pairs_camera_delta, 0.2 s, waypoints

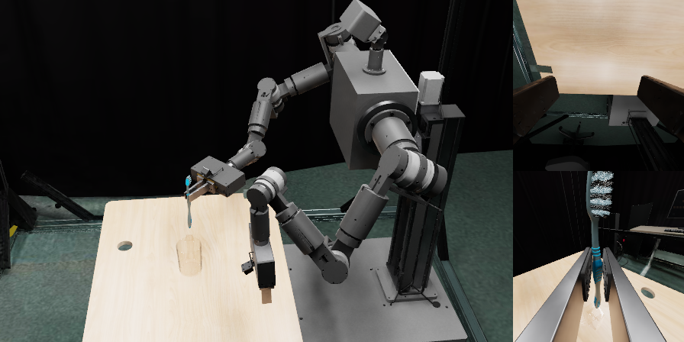R -198 73 1802, -67 48 -57, -74 -36 57, 10. L 20 307 1604, 5 82 57, -14 -56 82, 86. Camera 1309, 0 -83 -56

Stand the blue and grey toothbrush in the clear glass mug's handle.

R: position x=-2 y=+15 z=+5 rotation rx=-0.1 ry=+0.0 rz=-0.1 grip=-10 | L: position x=+0 y=+0 z=+0
